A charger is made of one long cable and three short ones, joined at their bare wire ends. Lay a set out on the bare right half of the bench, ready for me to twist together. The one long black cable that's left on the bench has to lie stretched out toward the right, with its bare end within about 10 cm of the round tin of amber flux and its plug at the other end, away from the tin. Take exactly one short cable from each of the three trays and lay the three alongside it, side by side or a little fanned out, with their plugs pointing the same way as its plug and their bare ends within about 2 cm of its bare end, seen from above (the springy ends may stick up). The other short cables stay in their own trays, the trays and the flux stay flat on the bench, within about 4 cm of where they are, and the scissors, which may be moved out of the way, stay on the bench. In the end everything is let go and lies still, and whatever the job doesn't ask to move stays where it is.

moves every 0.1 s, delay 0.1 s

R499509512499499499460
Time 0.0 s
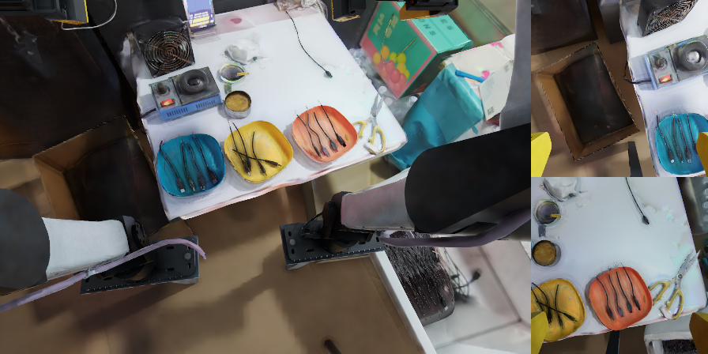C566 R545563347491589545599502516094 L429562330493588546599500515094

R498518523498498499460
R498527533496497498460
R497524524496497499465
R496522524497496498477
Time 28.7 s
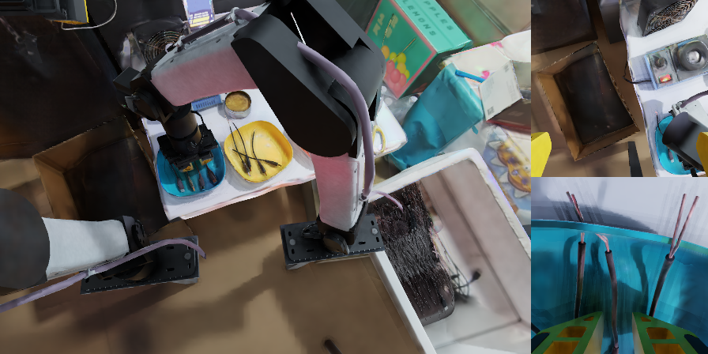C566 R471636315503600498590498544018 L429562330493588546599500515094

R499503499500498501482
R503503500
R504503500
R504503500
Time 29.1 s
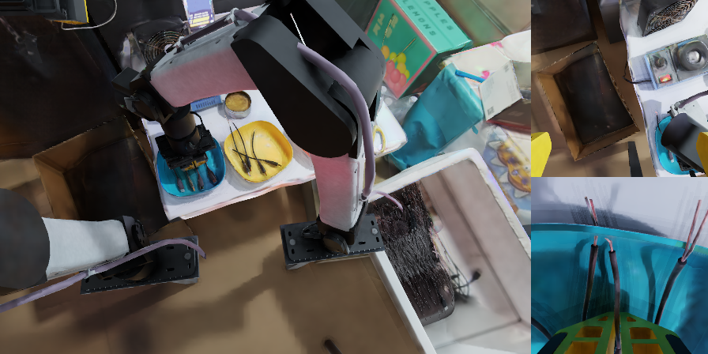C566 R470636315501600499589500545002 L429562330493588546599500515094

R503503500
R503503500
R503503500
R504503500
R503503500
R504503500
R504503500
R503503500
R504503500
R500495502501499500499
R495486504501499502499
R496466504502498502499
R495446505502497503499
R498434513503488505499
R502429522504480507499
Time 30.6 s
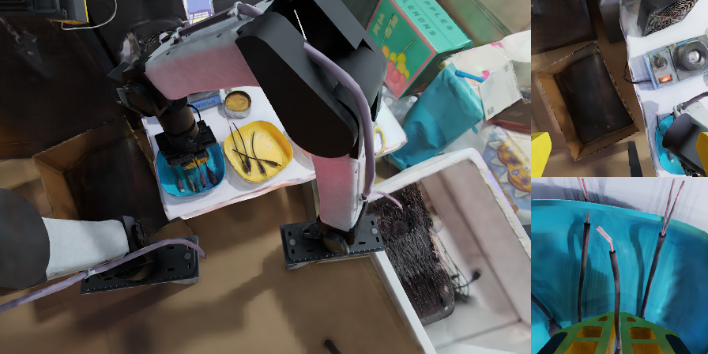C566 R472630314506600496588496546002 L429562330493588546599500515094

R511446531504478507499
R520465539504479506499
R527478540503479504499
R521481529503482504499
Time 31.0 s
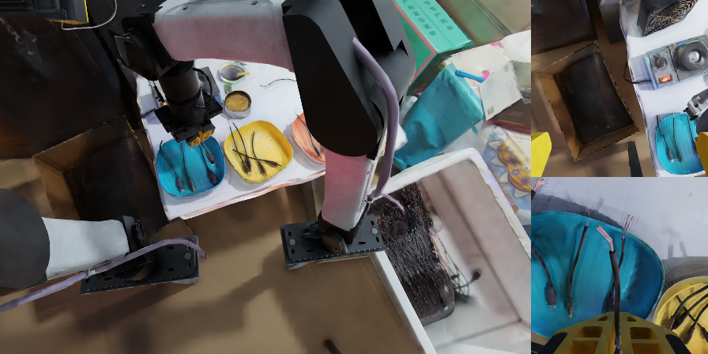C566 R476619323503600498579499561002 L429562330493588546599500515094

R522481528502482504499
R525482529502481503499
R531483534502480503499
R523483526502483503499
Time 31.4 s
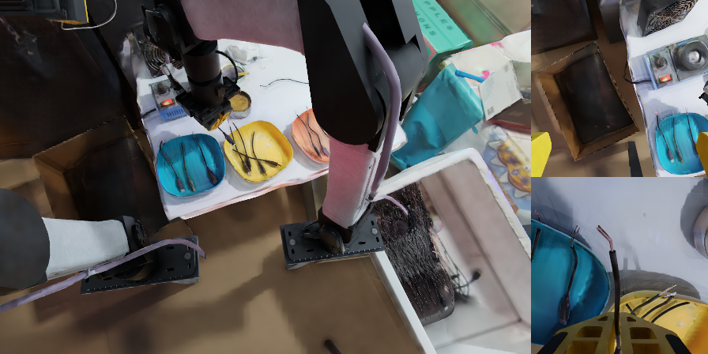C566 R483619332503600498568499573002 L429562330493588546599500515094

R523484526502483503499
R524484529502482503499
R529485535502481503499
R521485528502484503499
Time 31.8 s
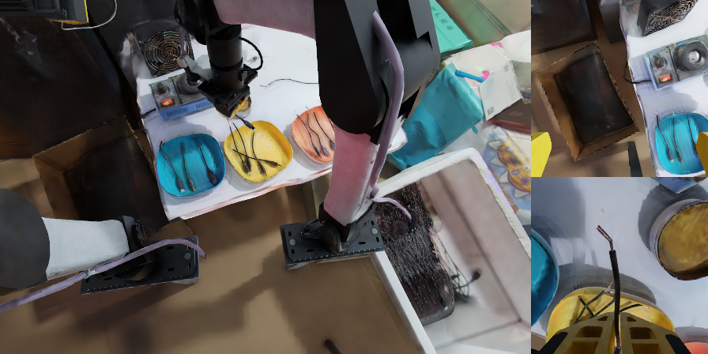C566 R492618341503600498557500582002 L429562330493588546599500515094

R521488528501482502499
R524490530500481501499
R529492536500480501499
R522491527501484502499
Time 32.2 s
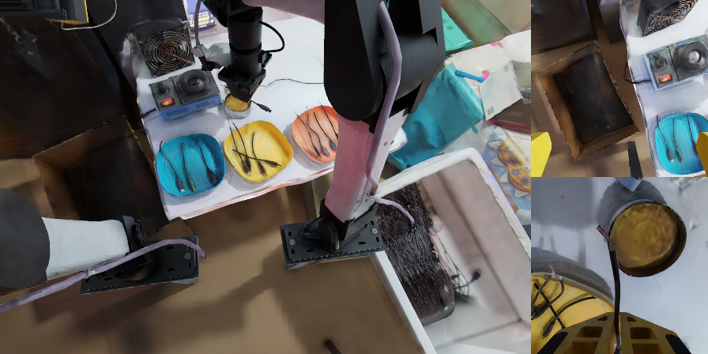C566 R499617350503600498544501590002 L429562330493588546599500515094

R522490527501483502499
R523490530501482502499
R529490537501481502499
R523491528500484502499
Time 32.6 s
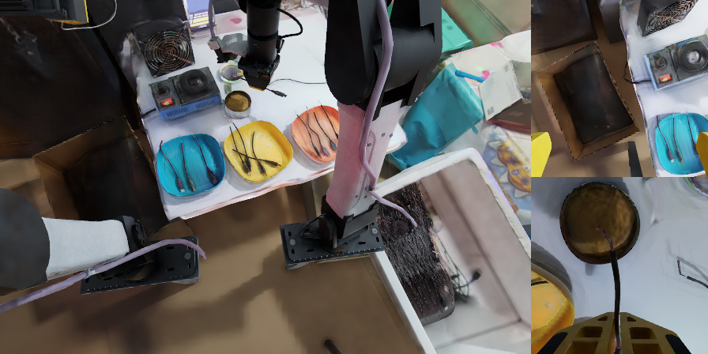C566 R505617357502600498532501595002 L429562330493588546599500515094

R522491527501483502499
R524492530501482502499
R529492535501481502499
R524493527501485502499
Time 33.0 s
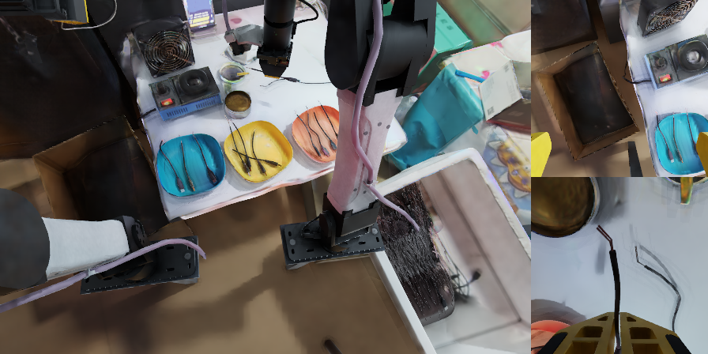C566 R514618369503600498515501599002 L429562330493588546599500515094

R518505520501483502499
R514514516501481502499
R514521516500481502499
R512515510499486501499
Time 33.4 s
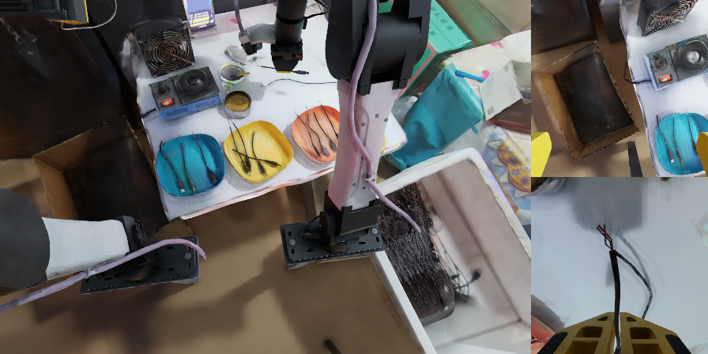C566 R519621375502600499499501600002 L429562330493588546599500515094

R509515503499490501499
R505513501500494501499
R505514499499496501499
R506512499499497501499
